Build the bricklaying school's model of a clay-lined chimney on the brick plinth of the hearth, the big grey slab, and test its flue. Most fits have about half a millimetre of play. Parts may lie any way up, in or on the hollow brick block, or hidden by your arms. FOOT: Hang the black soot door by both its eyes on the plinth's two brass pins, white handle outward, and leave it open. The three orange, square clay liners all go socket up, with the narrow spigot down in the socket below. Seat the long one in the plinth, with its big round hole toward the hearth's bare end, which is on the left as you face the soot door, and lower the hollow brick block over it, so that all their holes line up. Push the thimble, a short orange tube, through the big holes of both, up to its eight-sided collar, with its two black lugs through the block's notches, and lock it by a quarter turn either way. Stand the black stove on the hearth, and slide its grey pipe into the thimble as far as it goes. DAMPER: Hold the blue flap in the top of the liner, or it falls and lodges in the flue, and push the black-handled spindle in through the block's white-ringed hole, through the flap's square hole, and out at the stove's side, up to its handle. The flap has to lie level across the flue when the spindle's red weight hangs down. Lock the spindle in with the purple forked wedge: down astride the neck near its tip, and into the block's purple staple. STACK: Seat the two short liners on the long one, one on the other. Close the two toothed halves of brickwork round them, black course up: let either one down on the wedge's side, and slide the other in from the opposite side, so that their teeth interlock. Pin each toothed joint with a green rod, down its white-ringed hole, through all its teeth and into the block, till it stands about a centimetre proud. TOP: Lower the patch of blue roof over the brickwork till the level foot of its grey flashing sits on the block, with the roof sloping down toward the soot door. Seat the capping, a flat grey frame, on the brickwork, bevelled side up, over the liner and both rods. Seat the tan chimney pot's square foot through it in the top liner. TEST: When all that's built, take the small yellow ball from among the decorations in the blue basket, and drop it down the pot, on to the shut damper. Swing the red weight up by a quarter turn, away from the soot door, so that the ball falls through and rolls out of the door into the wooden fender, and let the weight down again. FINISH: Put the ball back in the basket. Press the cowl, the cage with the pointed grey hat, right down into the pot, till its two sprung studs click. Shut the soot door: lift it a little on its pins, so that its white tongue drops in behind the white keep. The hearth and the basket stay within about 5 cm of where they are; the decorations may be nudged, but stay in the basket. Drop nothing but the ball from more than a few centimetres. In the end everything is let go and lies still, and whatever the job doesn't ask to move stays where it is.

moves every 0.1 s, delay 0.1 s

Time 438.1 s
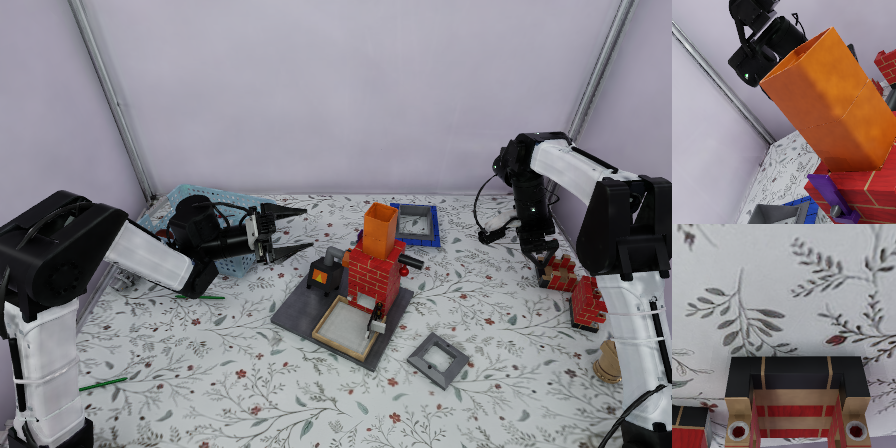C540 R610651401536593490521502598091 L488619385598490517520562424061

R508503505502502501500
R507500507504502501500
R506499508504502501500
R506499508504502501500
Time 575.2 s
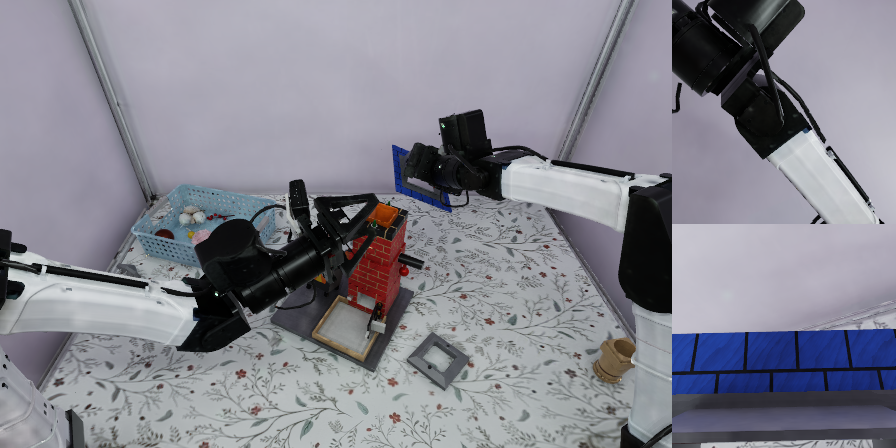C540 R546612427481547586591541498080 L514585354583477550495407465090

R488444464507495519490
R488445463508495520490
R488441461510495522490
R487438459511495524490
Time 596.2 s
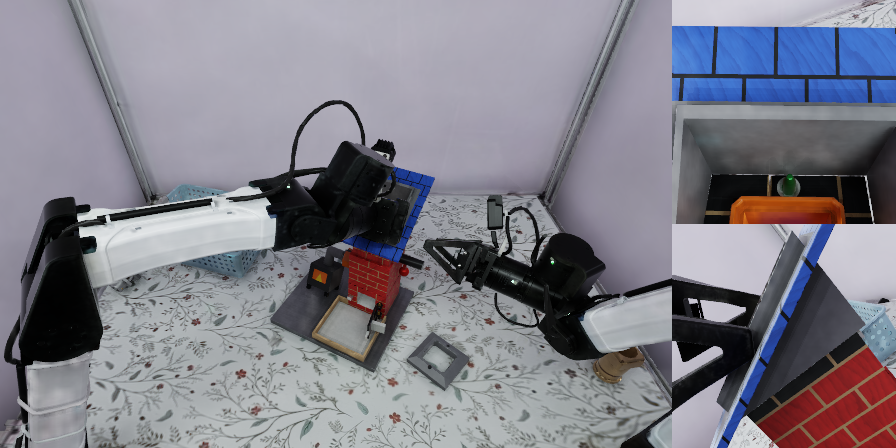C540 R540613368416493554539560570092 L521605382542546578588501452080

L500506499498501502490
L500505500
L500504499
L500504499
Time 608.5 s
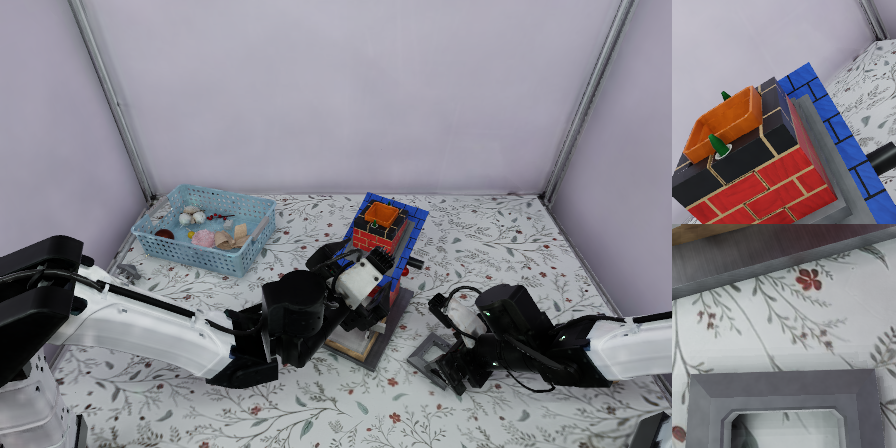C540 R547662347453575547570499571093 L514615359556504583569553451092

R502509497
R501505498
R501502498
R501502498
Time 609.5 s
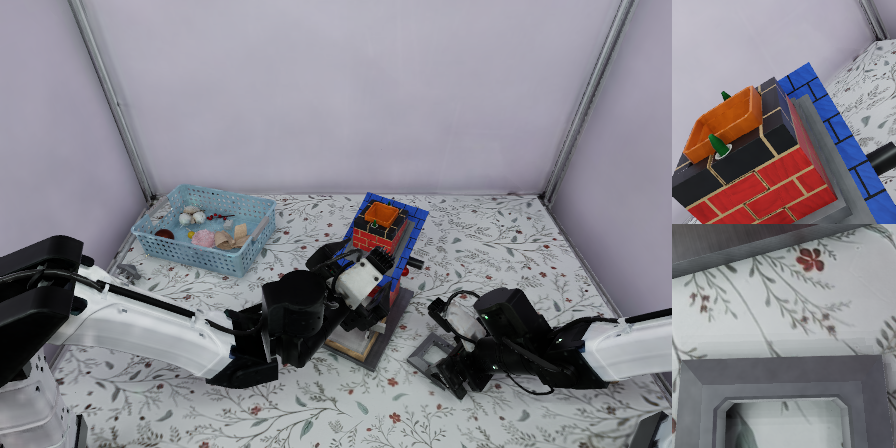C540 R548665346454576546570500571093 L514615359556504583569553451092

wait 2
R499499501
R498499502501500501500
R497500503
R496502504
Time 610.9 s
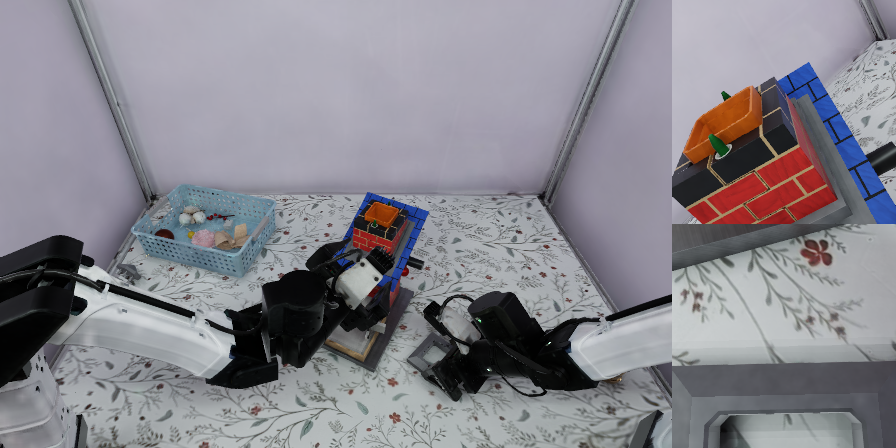C540 R547669347454577545570500572093 L514615359556504583569553451092

R496497504
R496497504
R497497503
R497498503
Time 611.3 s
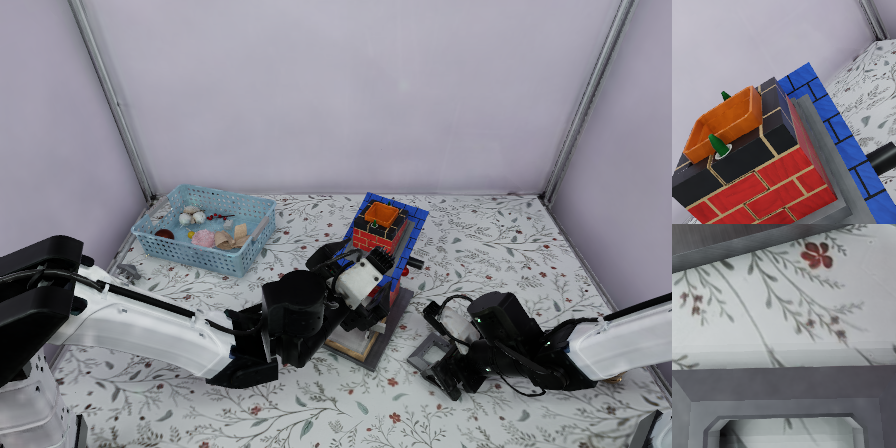C540 R547669347454576545570500572093 L514615359556504583569553451092

R497497503
R497497503
R497496503
R497497503
R498498502
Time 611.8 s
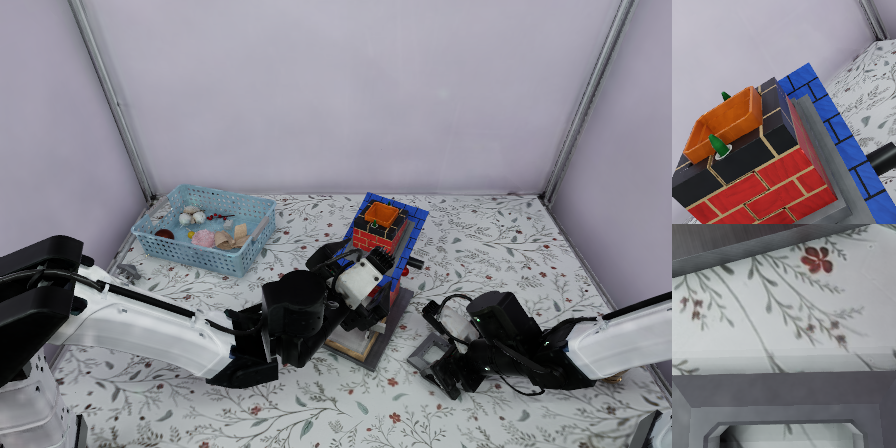C540 R546668348453576545570500572093 L514615359556504583569553451092

hold
hold
hold
R501501499499500499478
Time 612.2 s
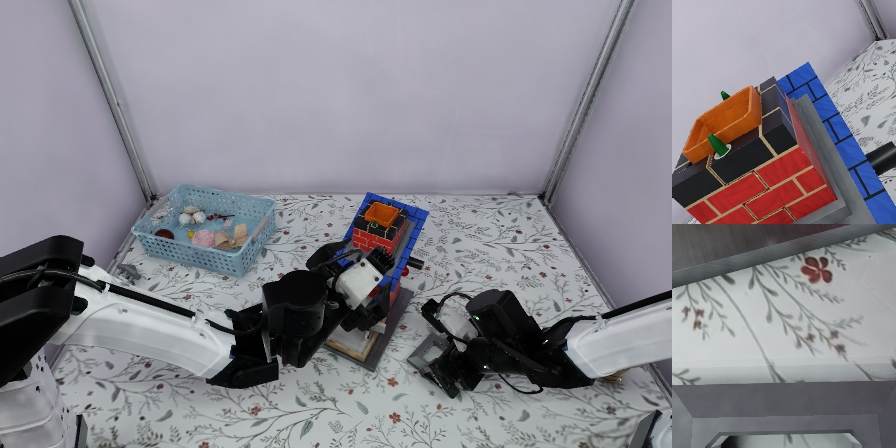C540 R546668348453576546570500572093 L514615359556504583569553451092

R501501499499500499478
R501501499499500499486
R501501499499500500488
R501501499499500500488
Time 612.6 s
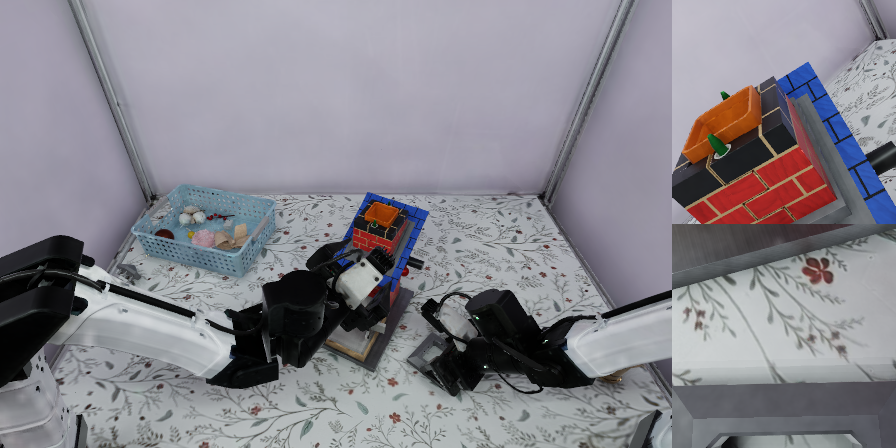C540 R546668348453576545570500572084 L514615359556504583569553451092

R501501499500500500488
R504502496498500497490
R508504493496500495490
R510499490494500494490
R512494487493500494490
R513484487494499494490
R511474490496499496490
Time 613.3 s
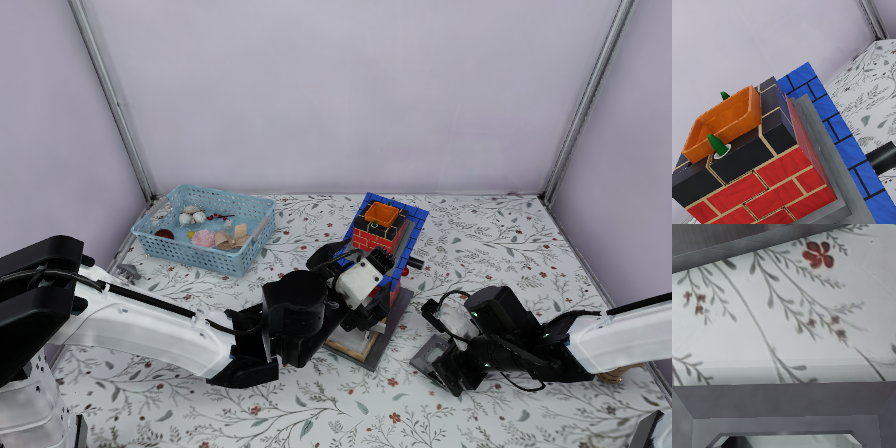C540 R547667347456580542570500572084 L514615359556504583569553451092

R509463494
R509459495
R510458495498498499490
R510458494497498499490
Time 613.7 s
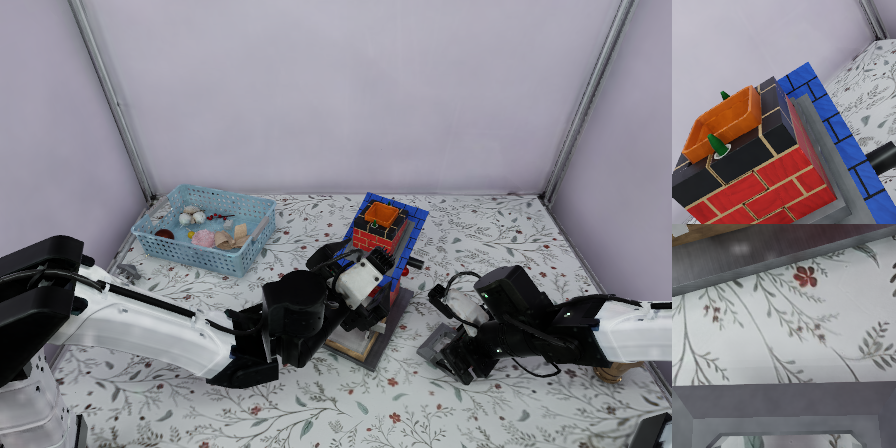C540 R549655347457580542569500572084 L514615359556504583569553451092

R509456495497497499490
R507454495497497500490
R503451497498496501490
R501449498499496501490
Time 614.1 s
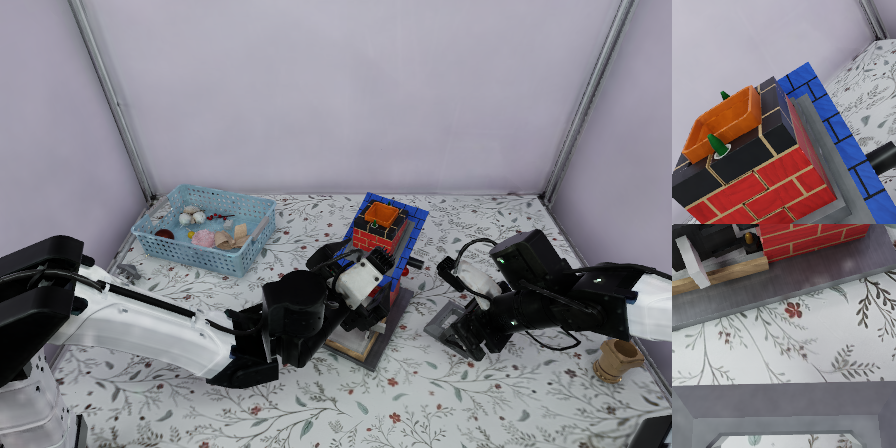C540 R550640348455579541569501573084 L514615359556504583569553451092

R497448500499495502490
R494448502499494502490
R490452505499494502490
R486458507498493502490
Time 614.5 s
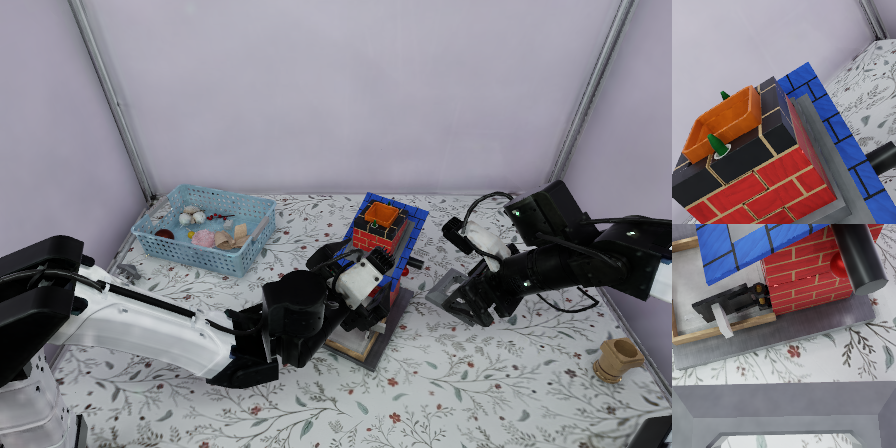C540 R548621351451576542566502575084 L514615359556504583569553451092

R482464509497493501490
R480464511497493502490
R476465514498492503490
R473466516499491503490
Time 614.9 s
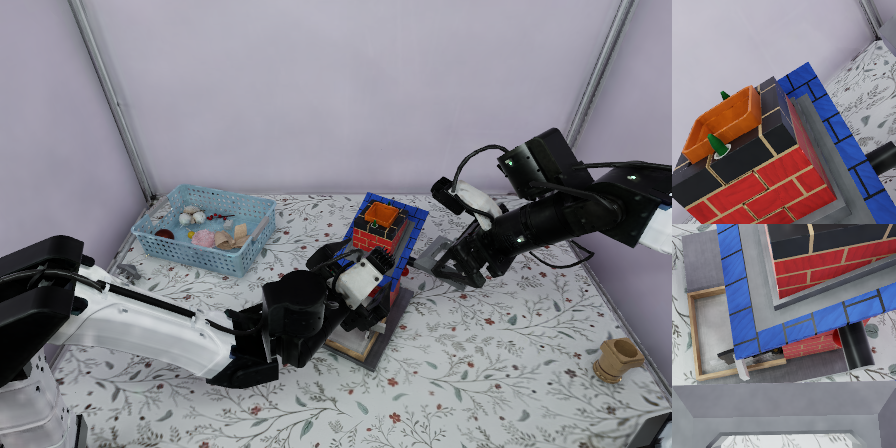C540 R542608356447575539562503579084 L514615359556504583569553451092

R472472518499491503490
R470476519499491503490
R478485512498493503490
R477488514499493503490
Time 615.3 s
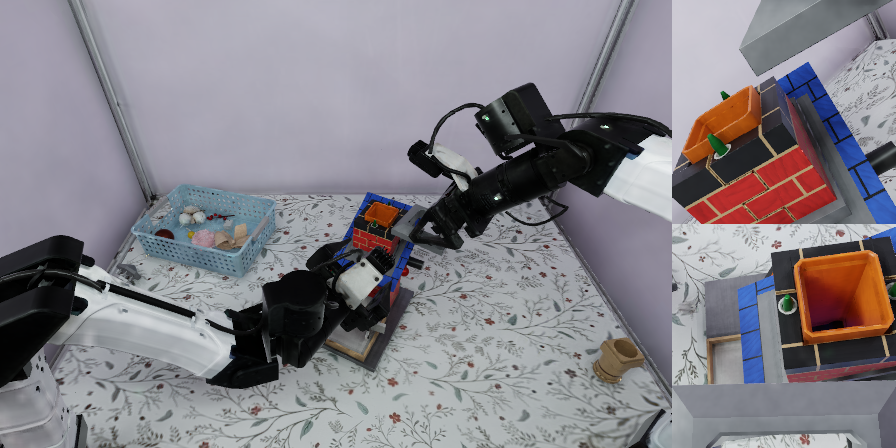C540 R533598364442573535556505583084 L514615359556504583569553451092

R476489517499493503490
R479489516500494503490
R478492522500494503490
R479495523500494503490
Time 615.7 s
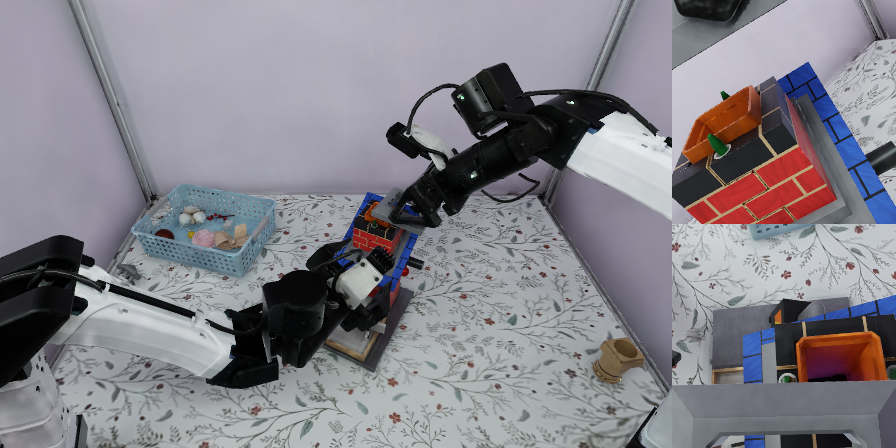C540 R526596371439572532552506585084 L514615359556504583569553451092

R482493519501495503490
R484498521502496504490
R488500519502496504490
R489497518502497504490
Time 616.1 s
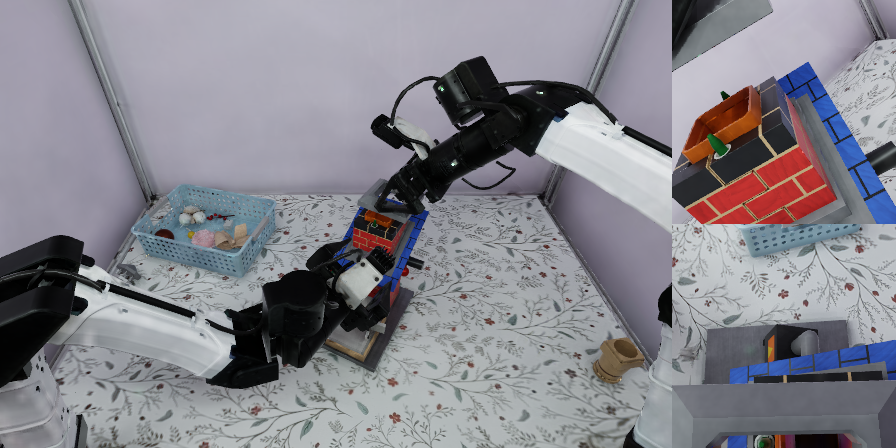C540 R521596378437572530549507587084 L514615359556504583569553451092

R490499519503498504490
R491502515503498504490
R492501511503498504490
R494502508503498504490
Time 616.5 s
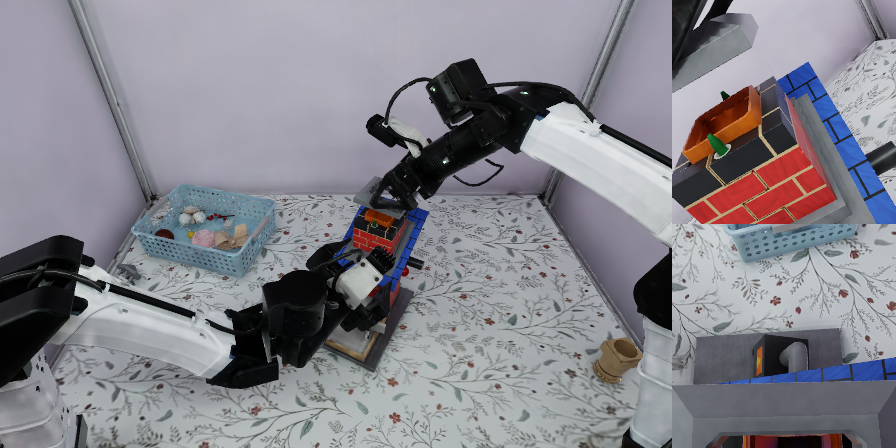C540 R520598383436571530549507587084 L514615359556504583569553451092

R495504505502499503490
R496507502501499503490
R496509500
R497505499
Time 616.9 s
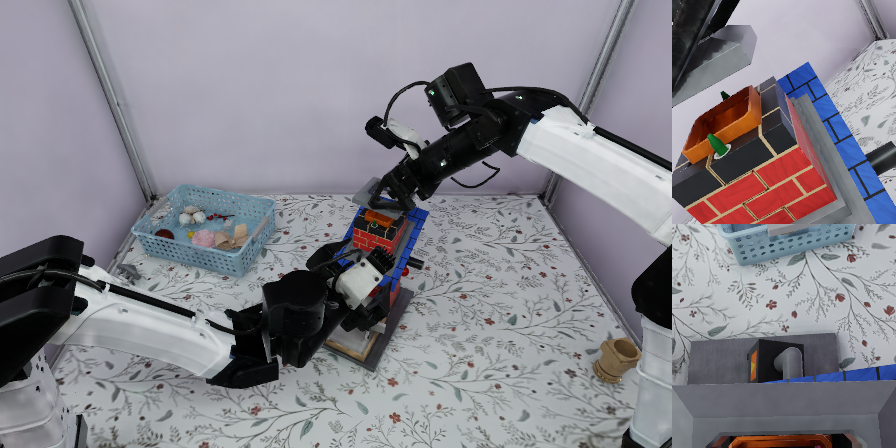C540 R519600385436571530549507587084 L514615359556504583569553451092

R497501498501499503490
R498497497502499503490
R498495497502499503490
R498495497502499503490
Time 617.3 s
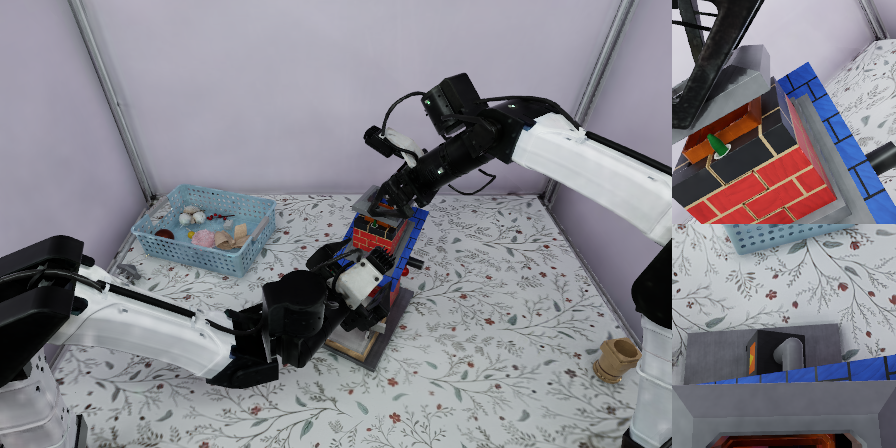C540 R519604385437572529549508587084 L514615359556504583569553451092

R499493497502499503490
R499493497502499503490
R499493497502499503490
R499493496502499503490
R499493496502499503490
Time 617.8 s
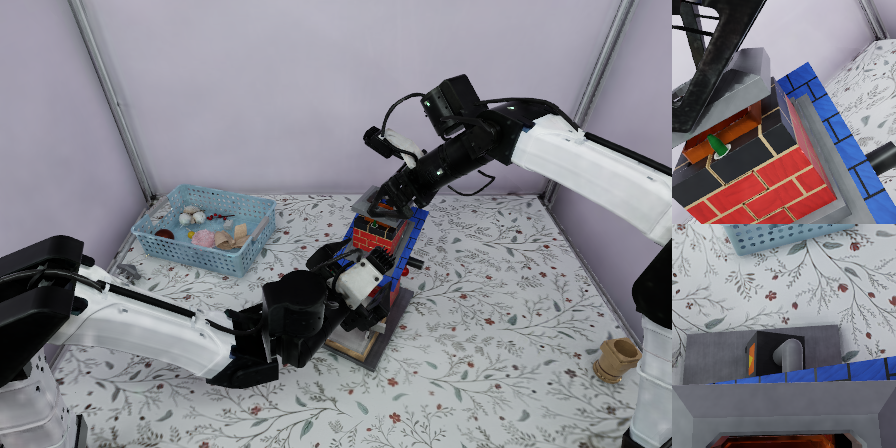C540 R519604385437572529549508587084 L514615359556504583569553451092

R499493496
R499493498
R499494499
R499495500
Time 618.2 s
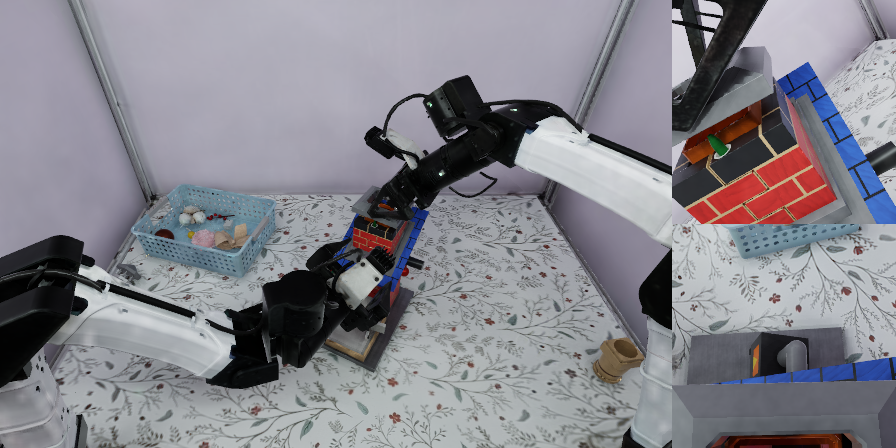C540 R519603384435571529548508587084 L514615359556504583569553451092

R499496500
hold
hold
hold
